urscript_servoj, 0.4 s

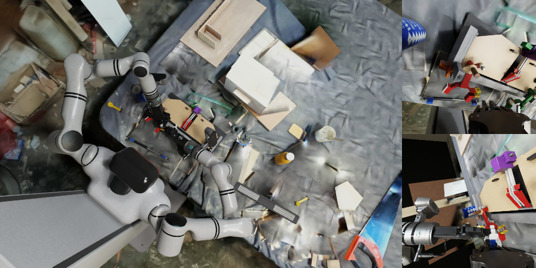R joints 30 85 -123 -101 -69 -45 220, 259 53 164, 0 91 -41, -27 -39 -88, 8. L joints -65 -68 131 79 -118 -83 -71, 271 92 144, -28 -39 -88, 48 -85 23, 13. Camera 179 -200 1321, 14 11 -98, 63 -78 0
servoj([0.5260, 1.4855, -2.1479, -1.7661, -1.1984, -0.7940, 3.8460]) # right
rq_move(221) # right
servoj([-1.1346, -1.1891, 2.2927, 1.3729, -2.0616, -1.4566, -1.2447]) # left
rq_move(205) # left

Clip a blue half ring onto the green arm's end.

servoj([0.5260, 1.4855, -2.1482, -1.7661, -1.1984, -0.7915, 3.8459]) # right
rq_move(255) # right
servoj([-1.1474, -1.1630, 2.2748, 1.3475, -2.0852, -1.4937, -1.2283]) # left
rq_move(208) # left
